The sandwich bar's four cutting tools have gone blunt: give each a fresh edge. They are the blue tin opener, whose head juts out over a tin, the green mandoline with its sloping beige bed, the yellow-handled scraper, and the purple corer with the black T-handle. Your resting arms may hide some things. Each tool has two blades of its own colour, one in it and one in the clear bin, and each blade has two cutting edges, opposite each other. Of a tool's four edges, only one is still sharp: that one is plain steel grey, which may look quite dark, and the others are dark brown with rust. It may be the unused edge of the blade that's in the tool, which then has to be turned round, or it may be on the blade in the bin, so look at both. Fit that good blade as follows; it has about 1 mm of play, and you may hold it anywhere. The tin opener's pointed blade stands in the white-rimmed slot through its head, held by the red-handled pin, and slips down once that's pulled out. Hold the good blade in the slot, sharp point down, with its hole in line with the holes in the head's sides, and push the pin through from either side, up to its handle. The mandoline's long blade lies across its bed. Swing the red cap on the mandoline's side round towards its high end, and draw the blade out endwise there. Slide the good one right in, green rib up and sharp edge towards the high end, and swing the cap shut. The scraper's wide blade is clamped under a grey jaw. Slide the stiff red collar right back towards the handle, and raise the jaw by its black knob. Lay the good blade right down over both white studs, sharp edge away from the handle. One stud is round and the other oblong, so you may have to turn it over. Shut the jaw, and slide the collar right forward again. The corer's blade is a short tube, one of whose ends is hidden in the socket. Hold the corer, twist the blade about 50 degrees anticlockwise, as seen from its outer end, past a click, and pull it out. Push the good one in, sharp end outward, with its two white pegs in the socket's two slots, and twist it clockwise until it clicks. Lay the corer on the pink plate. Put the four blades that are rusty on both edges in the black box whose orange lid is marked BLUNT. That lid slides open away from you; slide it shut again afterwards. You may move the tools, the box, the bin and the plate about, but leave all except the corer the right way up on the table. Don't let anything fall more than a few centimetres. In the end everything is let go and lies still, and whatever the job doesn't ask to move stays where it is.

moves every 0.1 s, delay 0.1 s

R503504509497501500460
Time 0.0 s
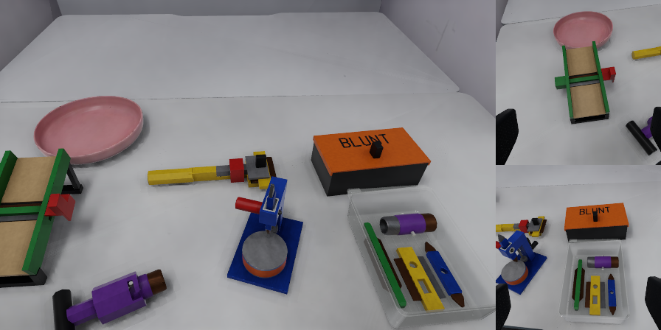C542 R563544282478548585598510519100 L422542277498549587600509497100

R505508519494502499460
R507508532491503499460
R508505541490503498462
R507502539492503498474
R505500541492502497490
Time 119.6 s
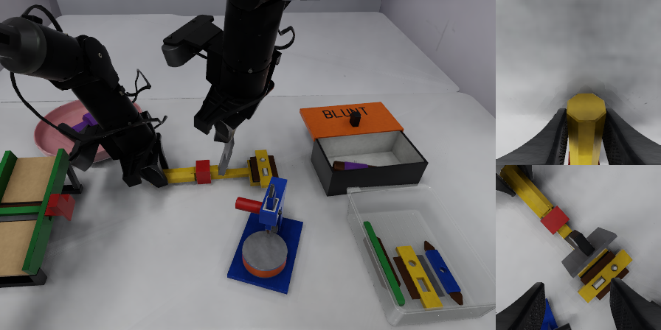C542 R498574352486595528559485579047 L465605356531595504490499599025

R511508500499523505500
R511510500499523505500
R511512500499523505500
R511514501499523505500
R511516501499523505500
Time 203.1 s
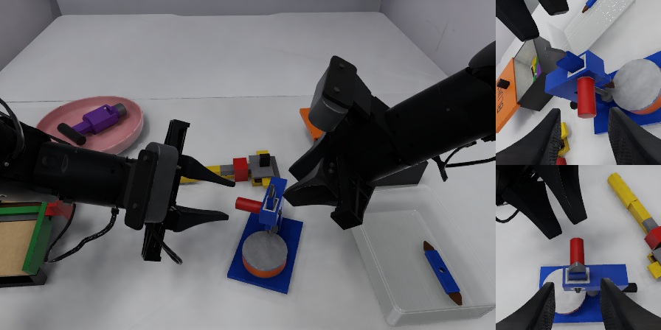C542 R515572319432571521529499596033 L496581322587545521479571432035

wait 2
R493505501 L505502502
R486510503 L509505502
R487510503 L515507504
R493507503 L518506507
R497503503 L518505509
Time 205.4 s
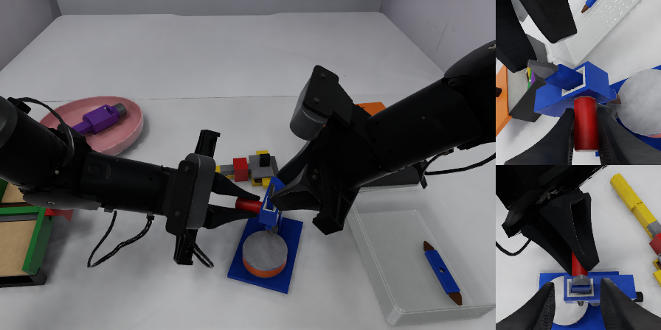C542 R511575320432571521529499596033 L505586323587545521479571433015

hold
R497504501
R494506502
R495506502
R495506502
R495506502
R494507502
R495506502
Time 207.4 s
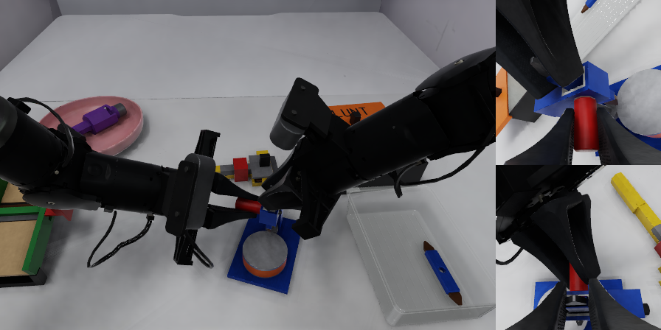C542 R507579321433571521529499596016 L505586323587545521479571433015

R500501499500499500484
R500500499500499500484
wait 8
L499500500
L498500501
L496500501
L493500502
L488501503
L485501504
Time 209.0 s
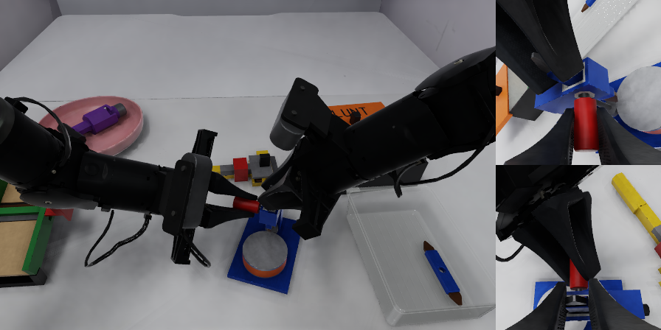C542 R507579321432571521529499596016 L503586324587545521479571433015

L481501506
L477500506
L475500507
L476500507
L481497505
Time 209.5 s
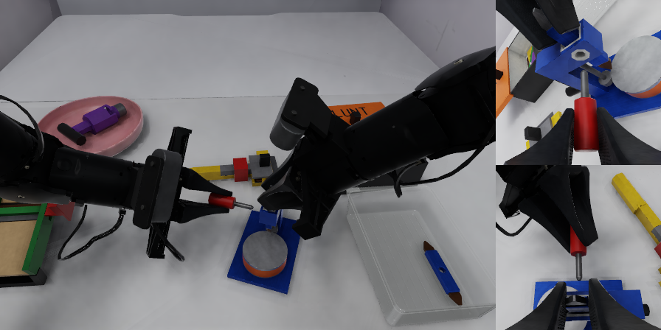C542 R507579321432571521529499596016 L494587327586546521479571432015

L485497503
L492497501
L497497499
R500499500 L501497498
R500498500 L501497499
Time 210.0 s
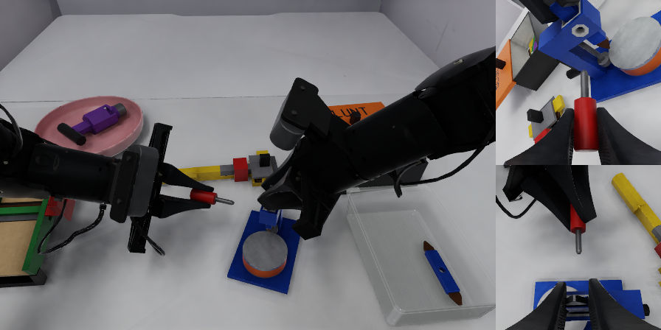C542 R507579321432571521529499596016 L489587328586546521479571433015

R500494499 L501497499
R500490500 L502497499
R500482500 L501497499
R500475500 L501498500
R500468501 L501498500
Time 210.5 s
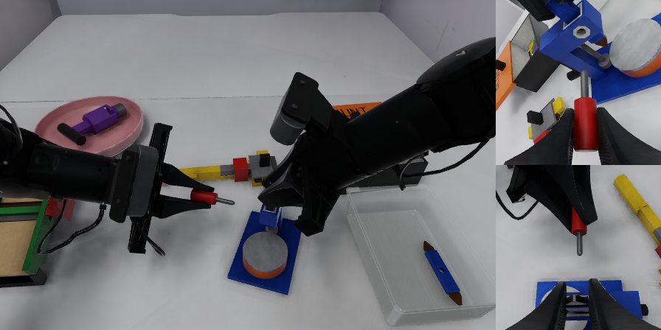C542 R507576321433571519527500596016 L489587328587545521479571432015

R500464501
R506465504500504500490
R512467506499507500490
R524475510498512498490
R534482515497516497490
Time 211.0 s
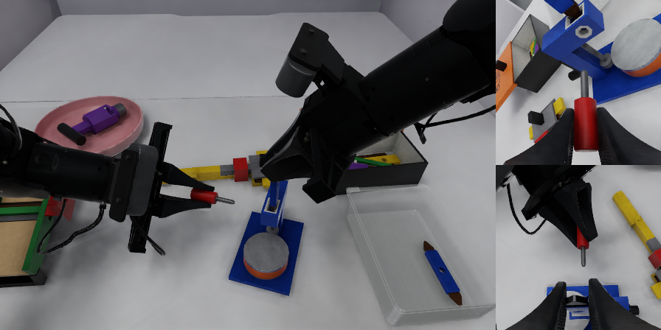C542 R509564320433572519529502596016 L489586328587545521480571432015

R542492520496519496490
R543497522495520496490
R534497520497517497490
R534498521497518497490
R536499522497519496490
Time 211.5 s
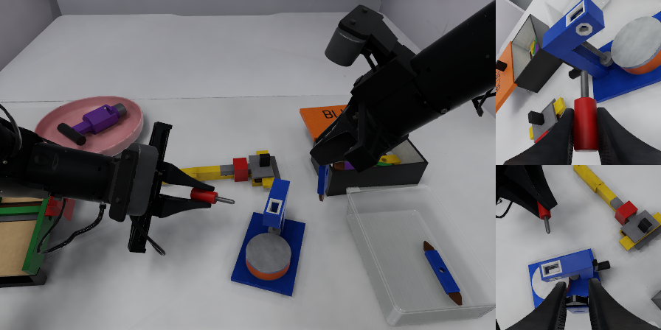C542 R524564325443578525549508587016 L489586328587545521480571432015

R531498520498517497490
R534499521497517497490
R537501522497518497490
R532501520497516497490
R534503521497517497490
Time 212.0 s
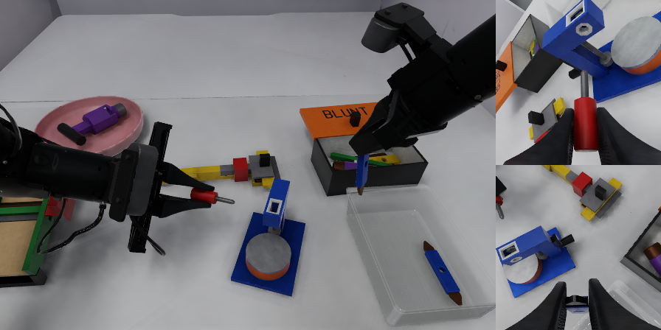C542 R537565331453583529566511574016 L489586328587545521480571432015

R537505522496519496490
R533504520497517497490
R535505520497517496490
R538505520496518496490
R534504518497516497490
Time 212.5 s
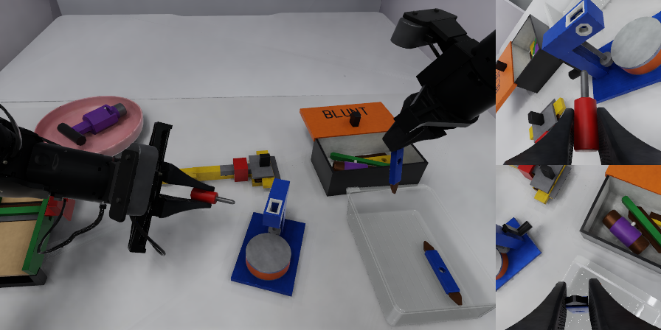C542 R550568336464588530581513558016 L489586328587545521480571432015

R536505518497517497490
R538507519497518496490
R535506518497516497490
R538507518497517496490
R541507517497517496490
